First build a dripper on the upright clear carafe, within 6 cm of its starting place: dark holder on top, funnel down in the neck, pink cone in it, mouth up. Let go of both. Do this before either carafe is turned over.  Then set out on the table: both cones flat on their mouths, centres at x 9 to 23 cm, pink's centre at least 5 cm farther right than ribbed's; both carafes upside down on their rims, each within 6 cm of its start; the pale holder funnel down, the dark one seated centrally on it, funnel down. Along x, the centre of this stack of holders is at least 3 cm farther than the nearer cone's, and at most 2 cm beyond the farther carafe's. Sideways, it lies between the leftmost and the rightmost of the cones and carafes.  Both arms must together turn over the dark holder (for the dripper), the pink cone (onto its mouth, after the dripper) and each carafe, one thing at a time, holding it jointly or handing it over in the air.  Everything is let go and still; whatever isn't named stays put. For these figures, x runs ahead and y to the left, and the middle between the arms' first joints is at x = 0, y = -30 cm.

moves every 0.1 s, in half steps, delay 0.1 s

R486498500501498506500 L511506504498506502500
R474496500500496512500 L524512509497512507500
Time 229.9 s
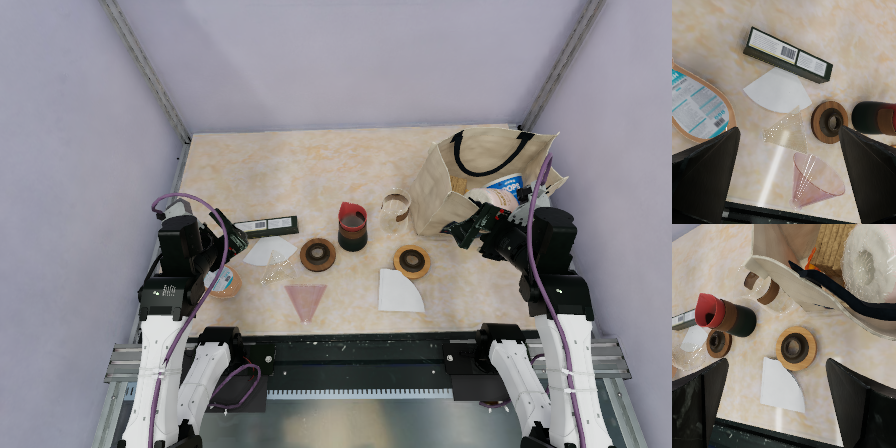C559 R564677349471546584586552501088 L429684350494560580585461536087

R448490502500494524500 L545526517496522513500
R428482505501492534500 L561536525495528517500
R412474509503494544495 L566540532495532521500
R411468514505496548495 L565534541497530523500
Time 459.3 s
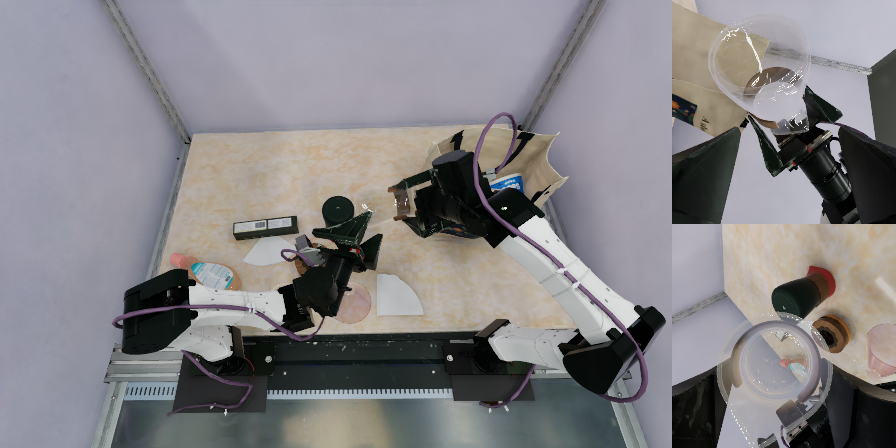C559 R529667363469570564526572435076 L511667351534496594473404505087

R477476520508500515490
R479478519508500513490
R482480517508500511490
R488486512505500507490
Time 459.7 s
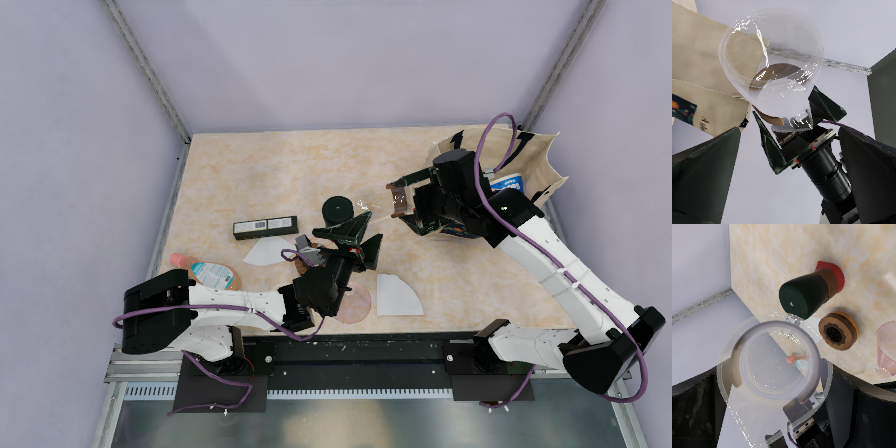C559 R527665364466567566523574437076 L511667351534496594473404506087

R491494509
R497500505
R498504502
R500506502
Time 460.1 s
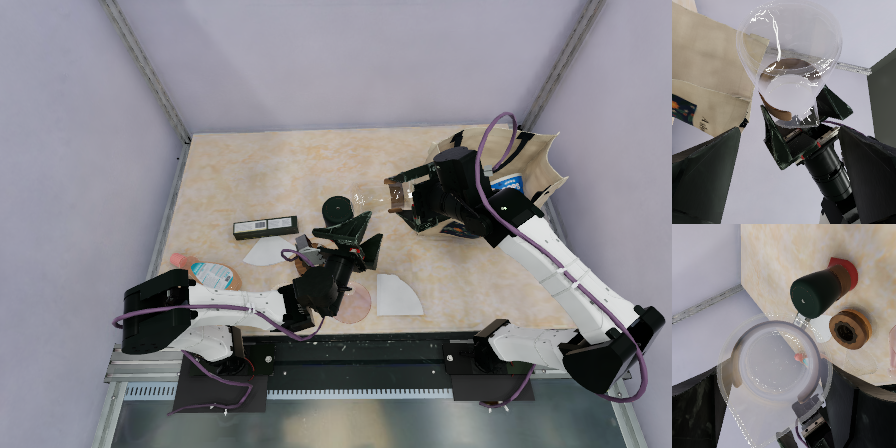C559 R526663365464564568520576438076 L511667351534496594473404505087

R500504500
hold
hold
hold
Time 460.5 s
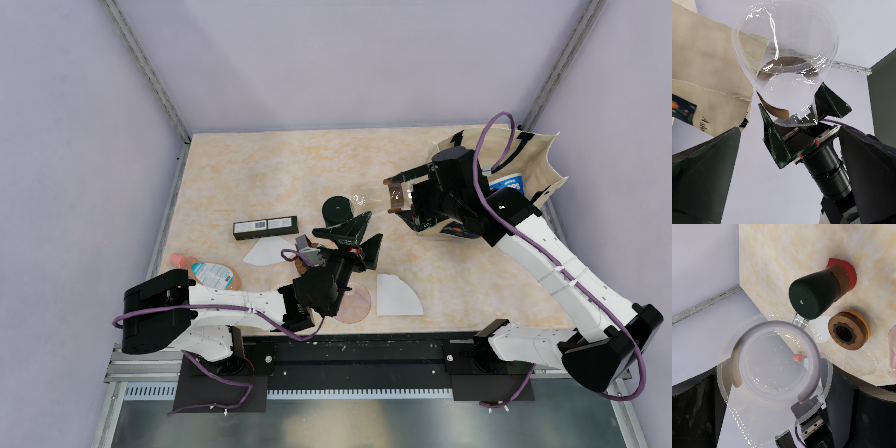C559 R526664365464565567520576438076 L511667351534496594473404505087

L501500506
L504500512
L510500525
L517498534
L522496541
L527496542
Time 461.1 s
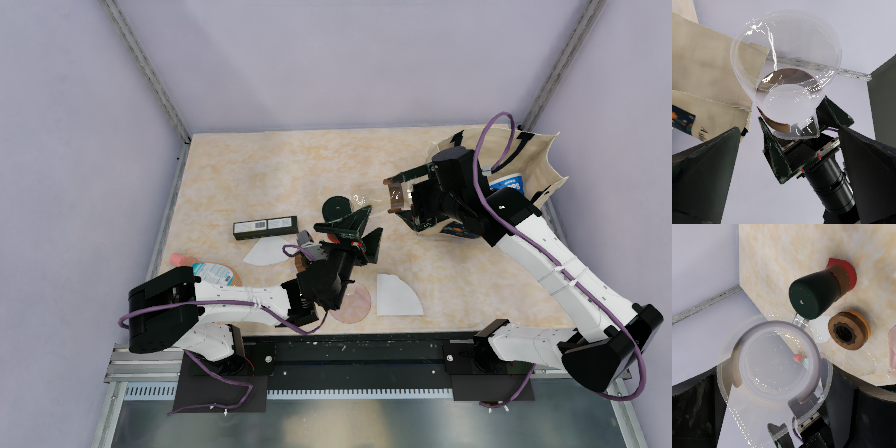C559 R526664365464565567520576438076 L512667357531496595473404505087

L526496538500506500500
L525498533500506500500
L524500525500508502500
L521502519500508502500
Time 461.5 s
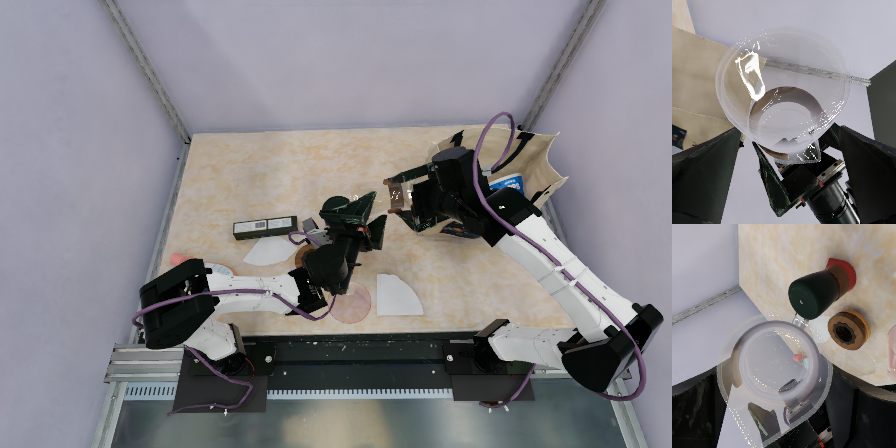C559 R526664365464565567521575438076 L515667364531496595472404505087

L519502515500506502500
L516500514500506502500
L514500512
L511500508
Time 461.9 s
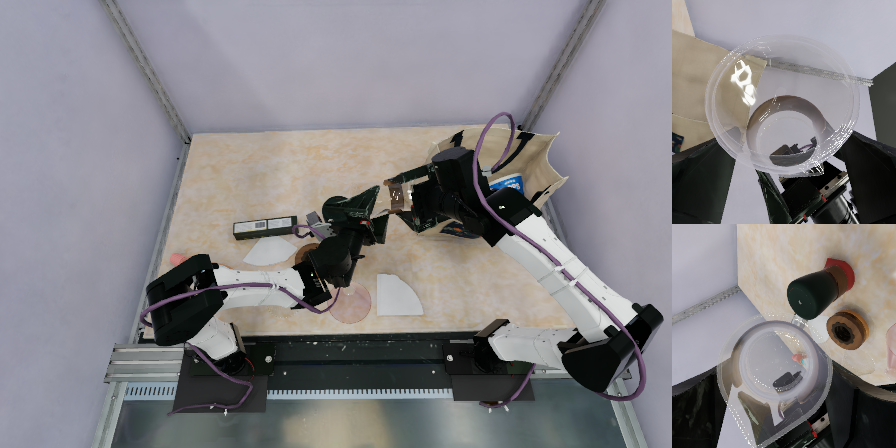C559 R526664365464565567521575437075 L516667367531496595472404505087

L511502508
L514502510
L511502506
L509502503
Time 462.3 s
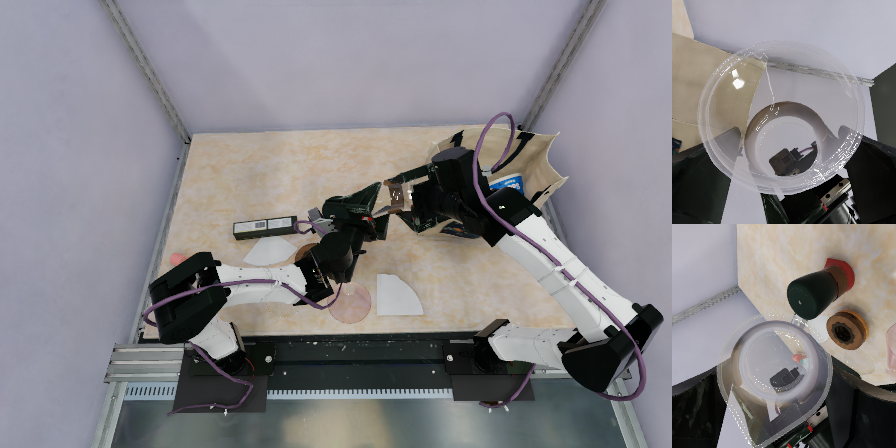C559 R526664365464565567521575437075 L517667370532496595473404505087

L506502497
L506500497
L506500497
L506500497
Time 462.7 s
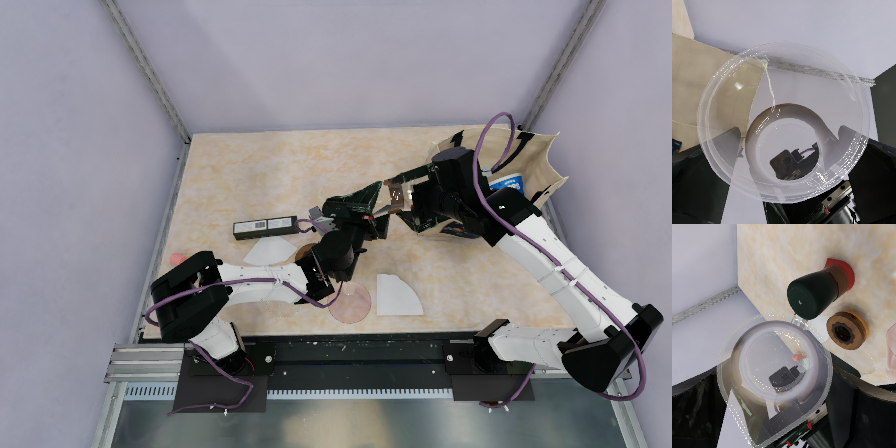C559 R526664365464565567521575437075 L517667370532496595473404505087

L504500497500504500460
L502500498500502500460
L502500498500502500460
L502500498500502500460
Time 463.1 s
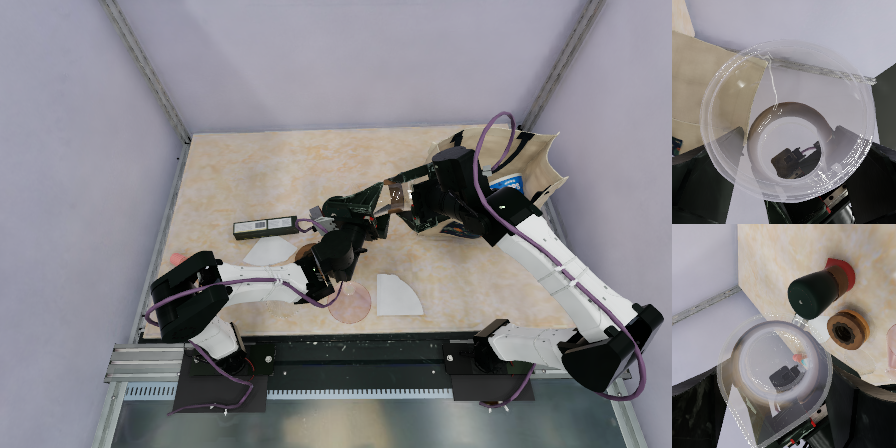C559 R526664365464565567521575438075 L518667370533496594473404505080

L502500498500502500460
hold
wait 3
R500500500502500500514
R500500500502500500512
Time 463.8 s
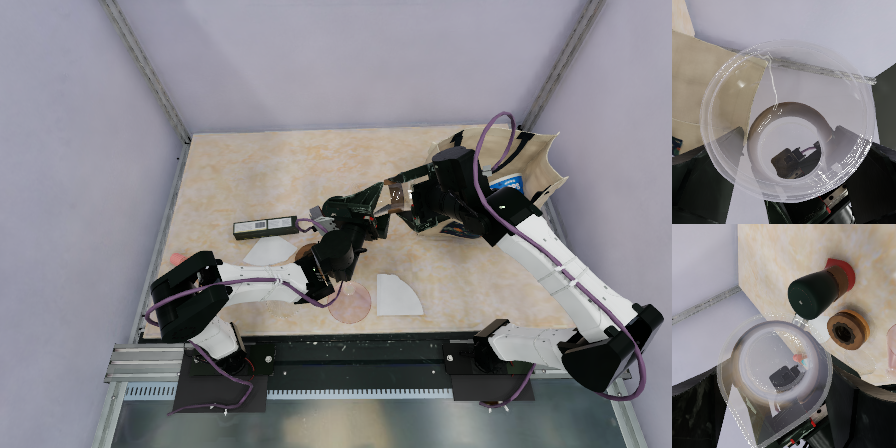C559 R526664365464565567521575438075 L518667370533496594473404505080

R502498500500500500512
R504500497 L498494498
R508492489 L498494500
R511486478 L498494498
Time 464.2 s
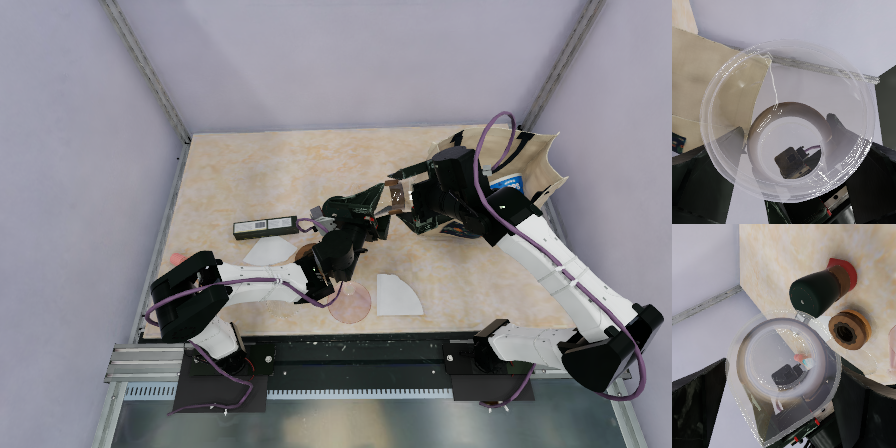C559 R526664365464565567520576438087 L518668369534497594474404507080

R520468460 L498496502503498504490
R530454445 L499500506502498512490
R534440432 L500506510504498526490
R535438428499500496500 L502512516504498538490
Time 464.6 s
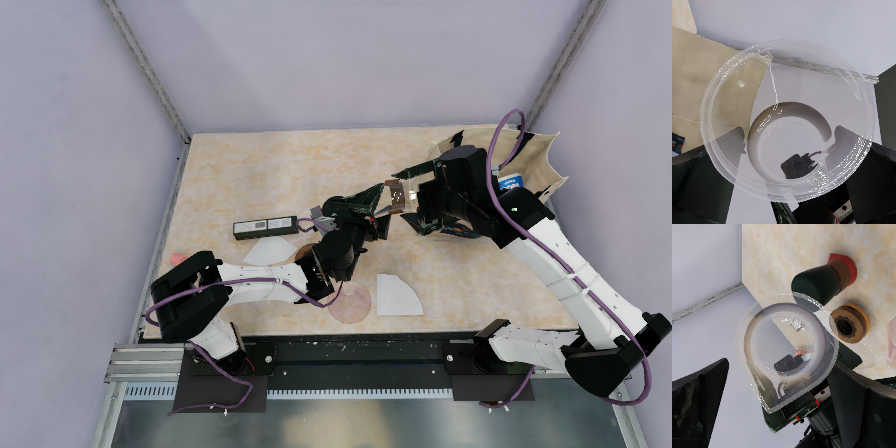C559 R528654360462561569518578441087 L519669370535499594477403507080

R530476445493502491500 L500500516507498531490
R527494449487502484500 L501488518509498531490
R521500452483502480500 L503484518509498531490
R518500457485502480500 L502480516510498527490
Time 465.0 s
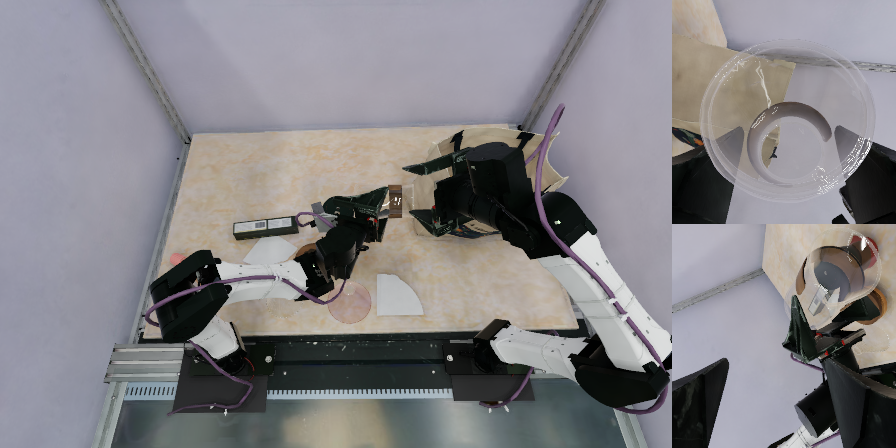C559 R530643353459557571516581444087 L519673371536504593494400507080

R514492461487502480500 L501482520511498531490
R515500467484504478500 L501488522510498537490
R514508474484504478500 L502490526511498545490
R515516479484504478500 L504492526511498547490
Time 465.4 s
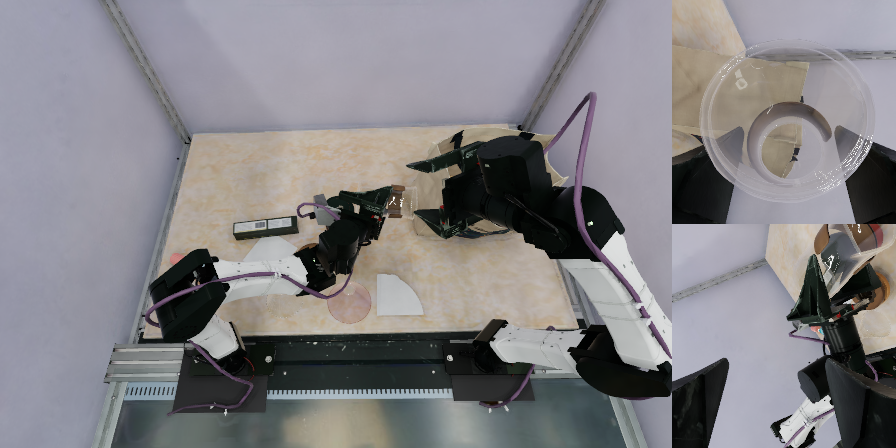C559 R530632347457556571517582446087 L520674373536508593511401505080

R516540487484504476500 L504504526510498551490
R515548492484504478500 L504518526510496553490
R515546494487504482500 L504534526509494557490
R514544496489504483500 L502544526509494559490
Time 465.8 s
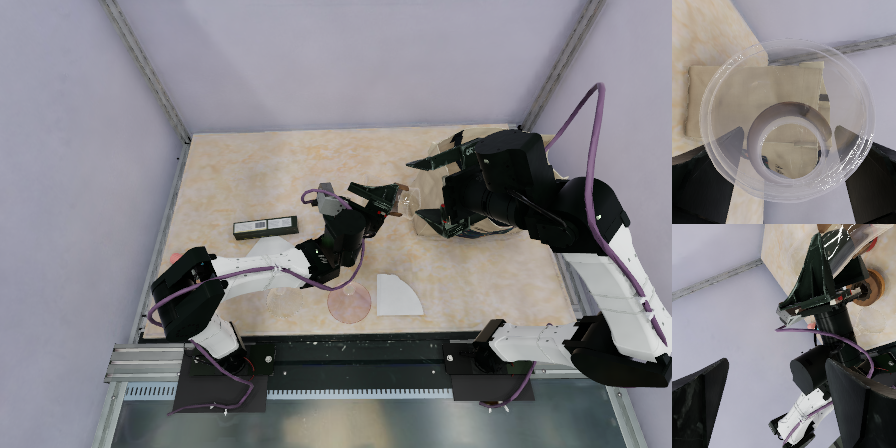C559 R530631346459559569520580443087 L522677376535514593537407501080

R512540498489504483500 L502548524509490559490
R510540498491504483500 L500546524511488559490
R508536499492504485500 L498544527511486557490
R504530499492502489500 L496542525513486557490
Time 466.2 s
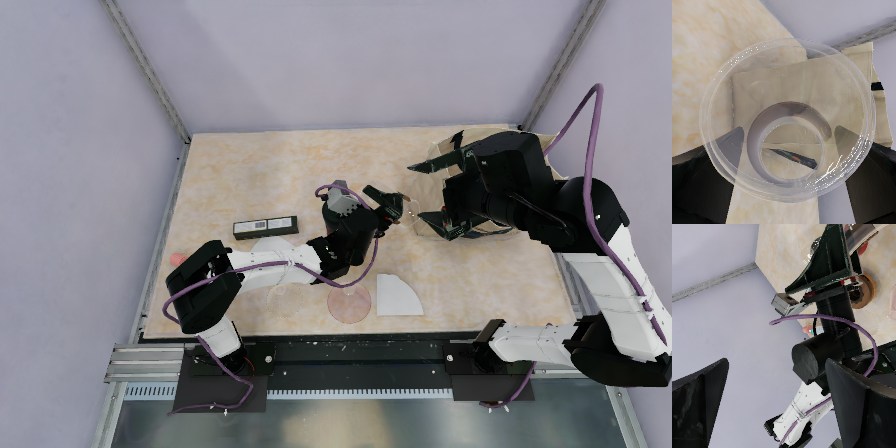C559 R531633345461562569522579442087 L523686378531522593560420499080

R504522501495502493500 L497540523513486557490
R502516502 L499536520513486559490
R500510502 L499532520513486559490
R498504502 L499528520513486559490
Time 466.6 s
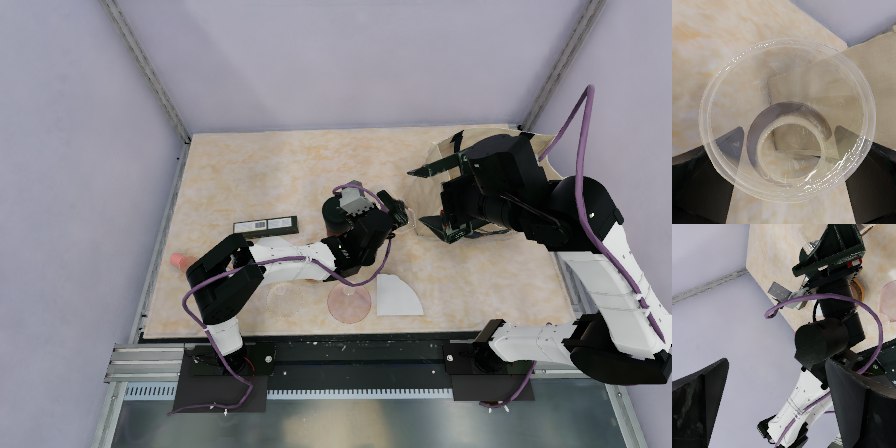C559 R531636345464565567525576440087 L525697381521528594582443498080

L495526523513486559490
L493524523513488561490
L493522523511488561490
L491522522512488563490
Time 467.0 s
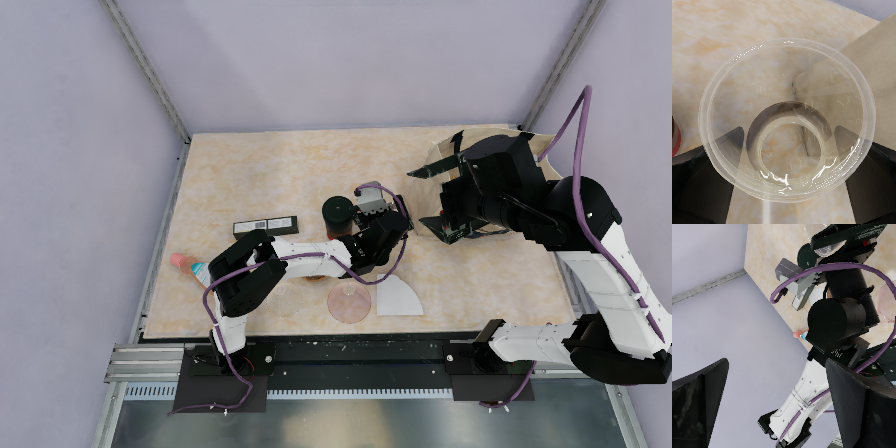C559 R531636345465565567525576440087 L526703383514530594593463497080

L493520519511488561490
L491522518511488559490
L490524514510488551490
L488524512511488543490
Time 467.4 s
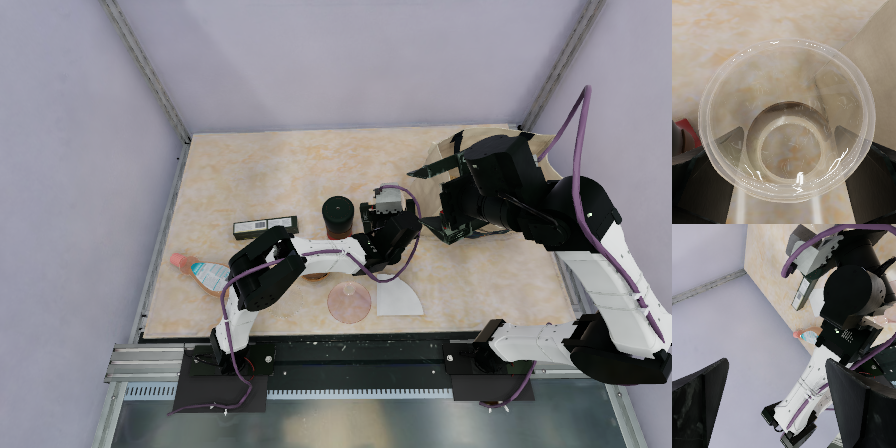C559 R531636345465565567525576440087 L527709386507531595599489496080

L487510506511488531490
L486506504509488521490
L490498503512488512490
L494496503511488506490
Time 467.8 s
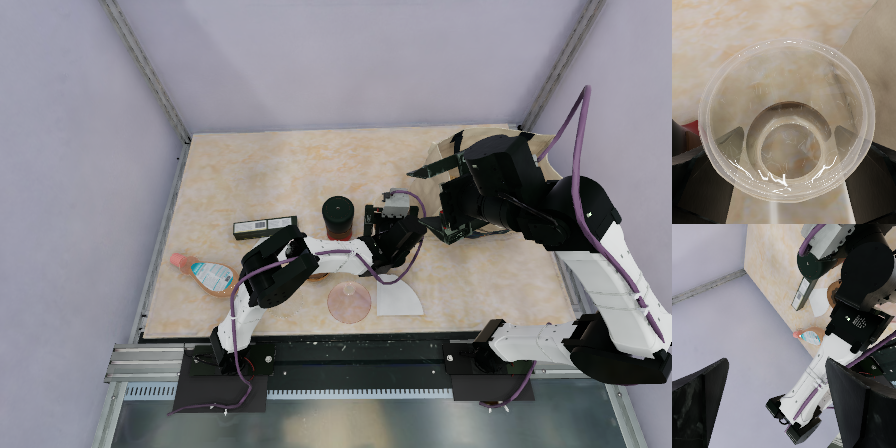C559 R531636345465565567525576440087 L527715387502532595600505496080

L495494505511488504490
L496494503510488502490
L496492503512488500490
L496494503512488500490
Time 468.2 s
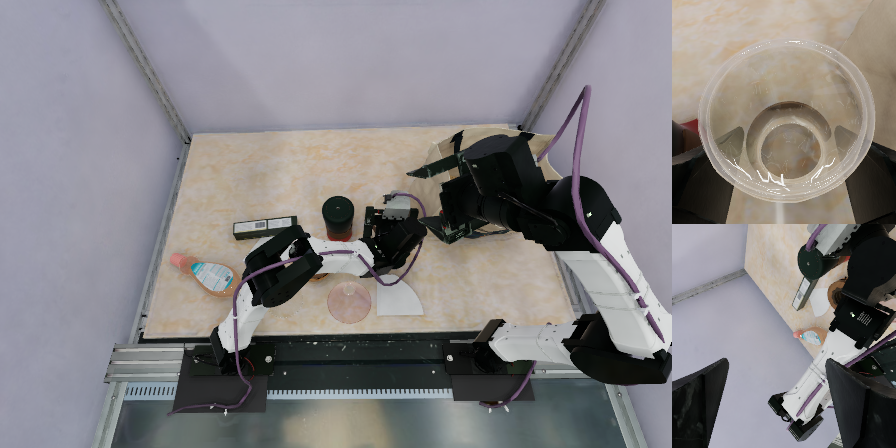C559 R531636345464565567525576440087 L526718387501532595600507496080

L496496503512490500490
L494498501510490502490
L494502499509490503490
L491502497509490503490
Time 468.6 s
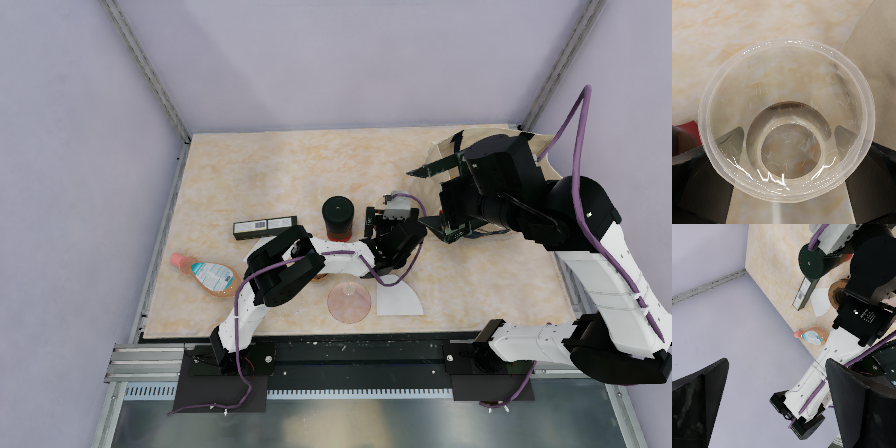C559 R531636346464565567525576440087 L527718388502530595600506497080

L490502498507490503490
L490502498507490505490
L489502496507490505490
L489502496507490505490
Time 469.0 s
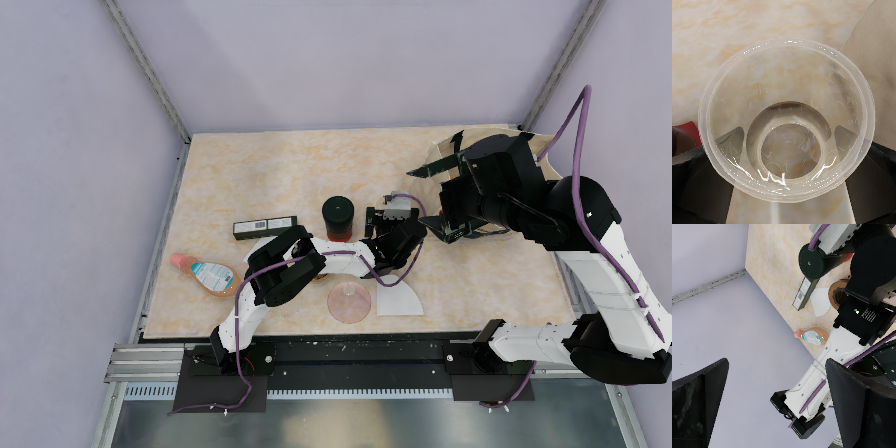C559 R531636346464565567525576440087 L527718388502529596600505497080

L489502496507490505490
L489500496505492505490
L490500498505492505490
L490500500503494504490
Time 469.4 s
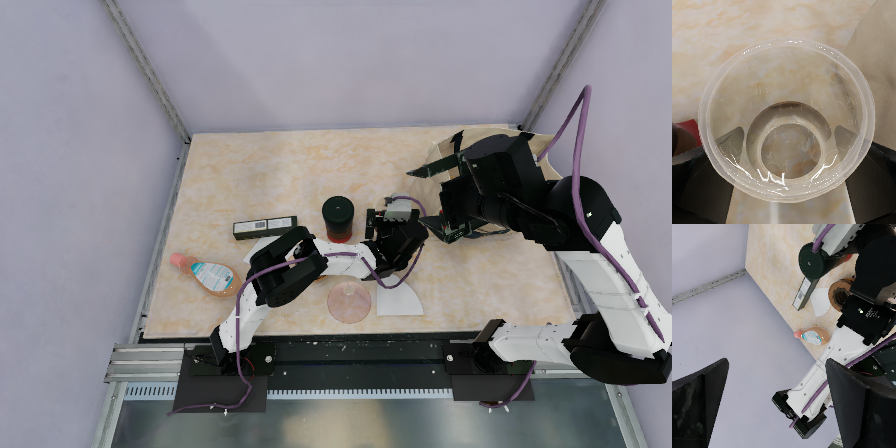C559 R531636346464565567525576440087 L527718388499527596600506500080

L492500501
L494502501
L496502501
hold
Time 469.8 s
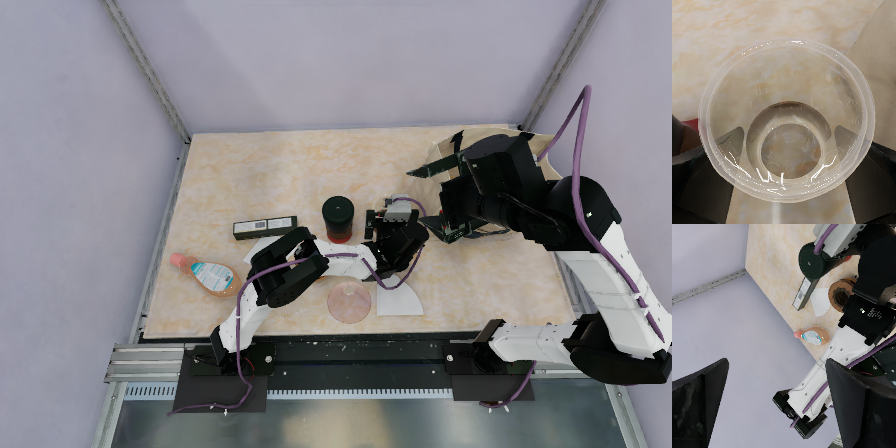C559 R531636346464565567525576440087 L526718388497526597600507502080

hold
hold
L498502500498502502514
L498502498498502502508
L498502498498502502508
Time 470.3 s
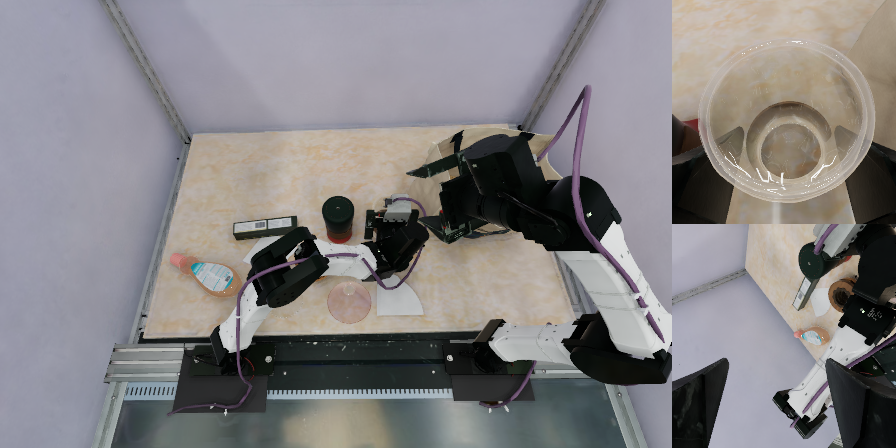C559 R531636346464565567525576440087 L526718388497526597600507502086

L499502496
L500498484
L500494472
L500488445
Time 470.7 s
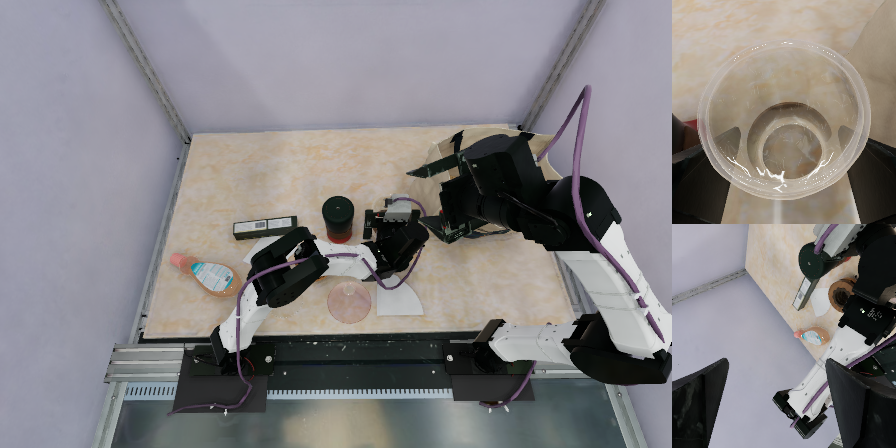C559 R531636346464565567525576440087 L526718387496526596600508502086

L500480421
L494460410
L488440411501498492500
L472420425500496490500
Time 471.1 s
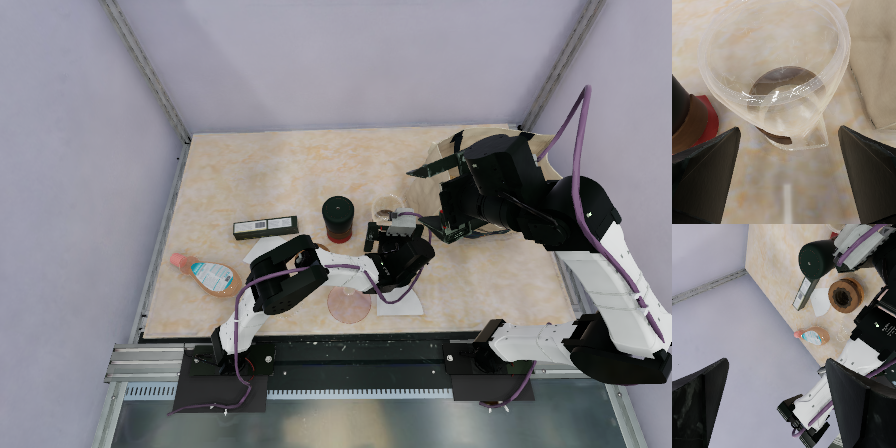C559 R531636346464565567525576440087 L527717375499527596599512498086

L460412439499494492500
L455416454495494497500
L458422464494494499500
L470440474494496501500
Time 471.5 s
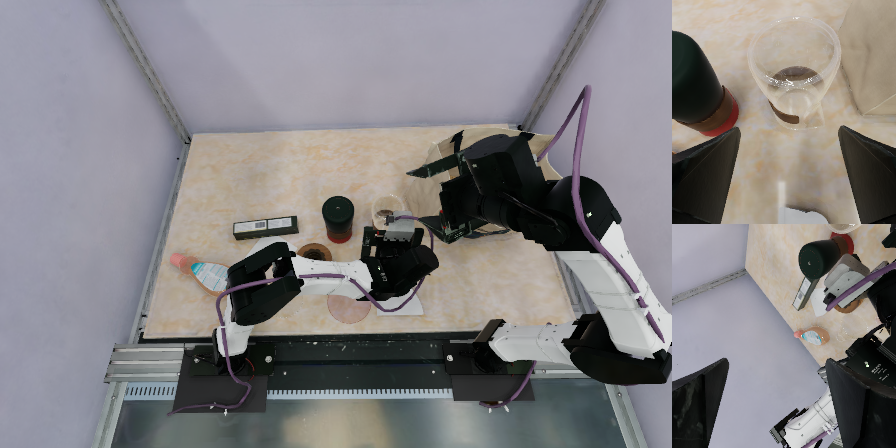C559 R531636346464565567525576440087 L522705367498528596600509500086

L483450480
L494460487
L497468490
L499470492501498494500
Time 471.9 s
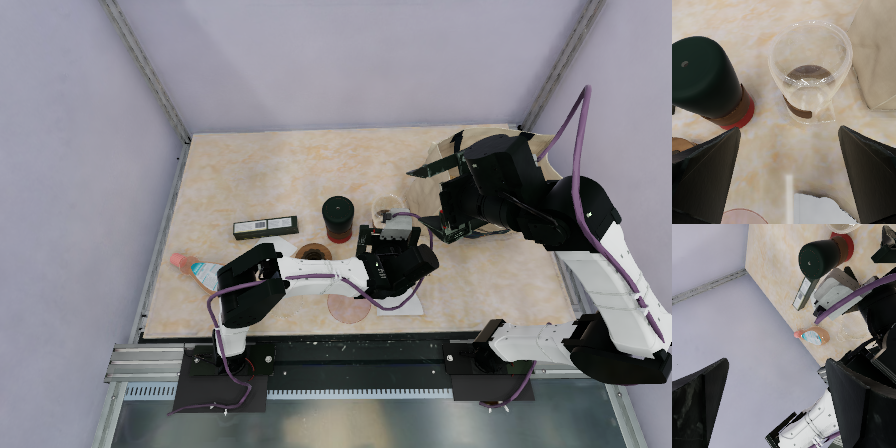C559 R531636346464565567525576440087 L520703365496530595599513500086

L501468494501498492500
L503468495502498490500
L505466495502498490500
L504470497502498490500
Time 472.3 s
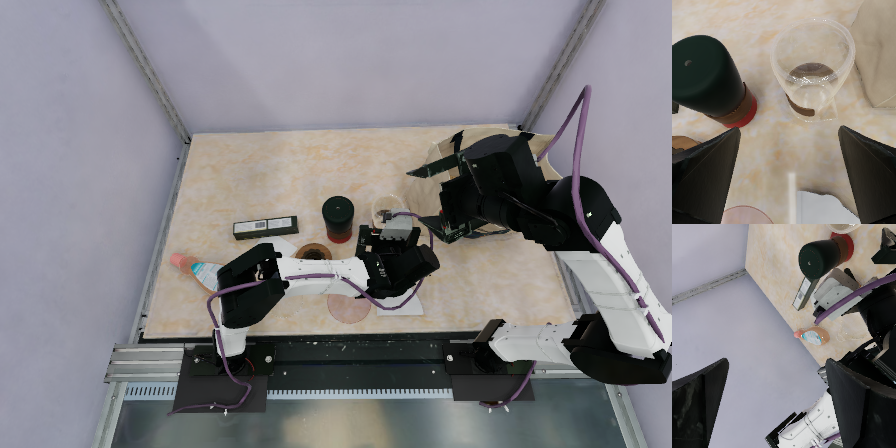C559 R531636346464565567525576440087 L520702365496531595599513500086

L502478498503500493500
L500488500
hold
L500508500
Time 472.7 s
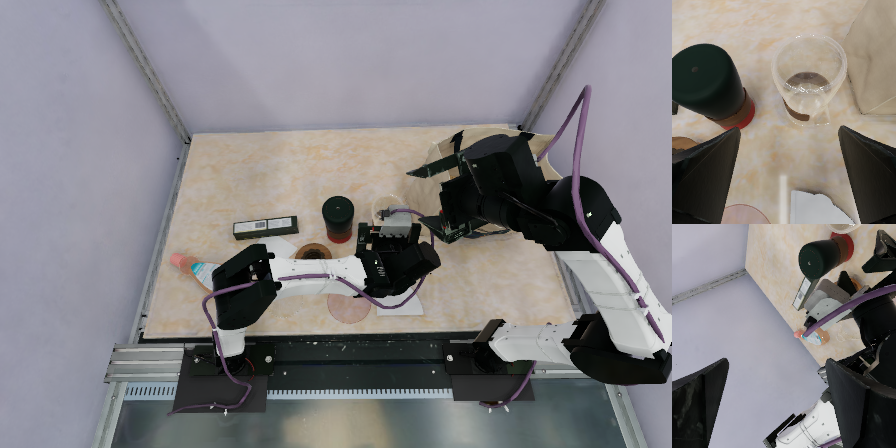C559 R531636346464565567525576440087 L521697365497530595600509501086

L500510500
L500510500
L500510500
L498510500
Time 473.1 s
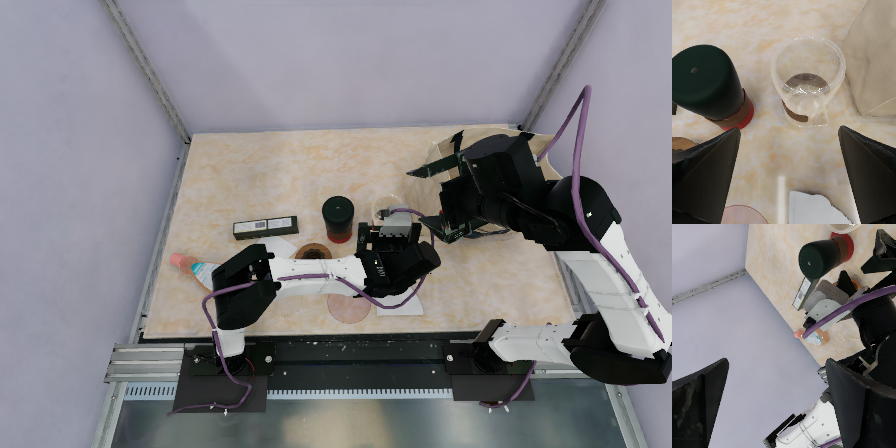C559 R531636346464565567525576440087 L521697365497529596600507501086

L496512499
L496512499
L498508498
L500504500
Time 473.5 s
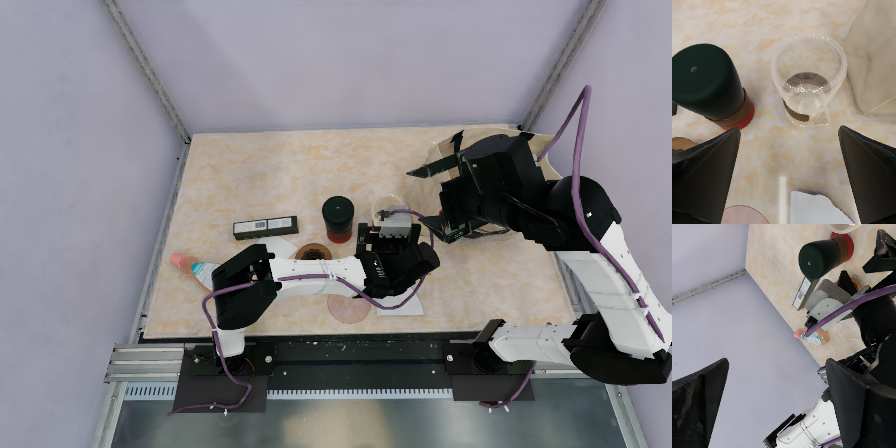C559 R531636346464565567525576440087 L521698365497529596600509501086

hold
hold
hold
hold
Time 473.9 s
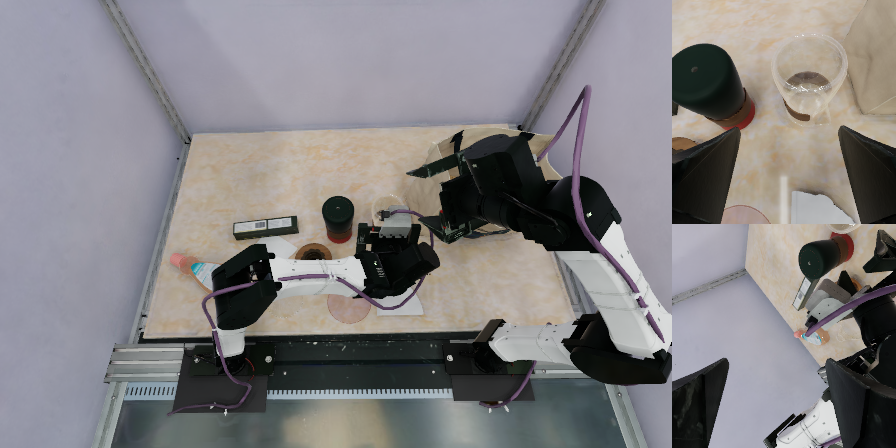C559 R531636346464565567525576440087 L520698365497529596600509500086

hold
hold
hold
hold
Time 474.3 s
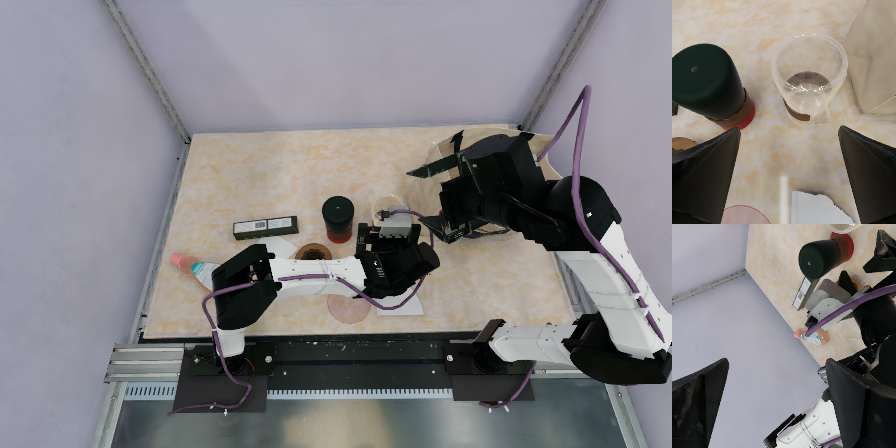C559 R531636346464565567525576440087 L520698365497529596600509500086

hold
hold
hold
hold
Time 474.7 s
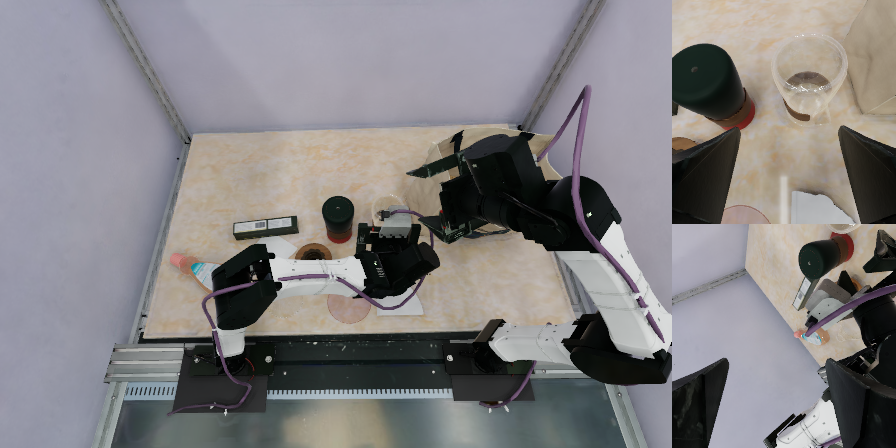C559 R531636346464565567525576440087 L520698365497529596600509500086

done
